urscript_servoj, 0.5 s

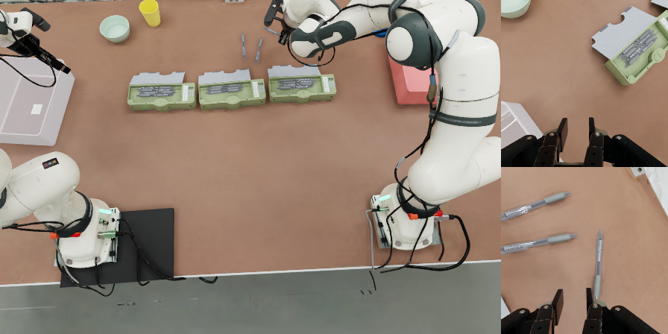R joints 17 42 10 -98 -26 161 -18, 688 -180 81, 38 13 -91, 84 -45 29, 31. L joints 28 2 -13 -133 -25 129 73, 490 596 189, 4 -35 -94, -67 -71 23, 30. Camera -247 -3 1105, 35 -2 -94, -5 -100 0
servoj([0.2905, 0.7316, 0.1683, -1.7131, -0.4545, 2.8079, -0.3186]) # right
rq_move(166) # right
servoj([0.4951, 0.0327, -0.2298, -2.3261, -0.4366, 2.2521, 1.2817]) # left
rq_move(170) # left

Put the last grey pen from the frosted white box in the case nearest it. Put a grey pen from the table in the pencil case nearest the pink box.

servoj([0.2618, 0.9374, 0.2109, -1.4019, -0.3629, 2.7259, -0.3304]) # right
servoj([0.5686, 0.0418, -0.1306, -2.2884, -0.3822, 2.1480, 1.1087]) # left
rq_move(169) # left
